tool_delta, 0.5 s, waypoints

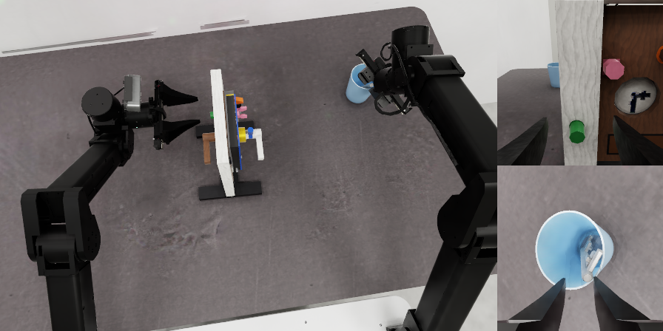R 281 647 448, -6 86 51, 65 42 -63, 23. L -131 623 365, 100 -1 9, 9 1 -100, 55. Camera 747, -1 94 35, 100 1 0

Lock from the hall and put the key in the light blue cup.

R499501483500500500503 L500500500500500500501
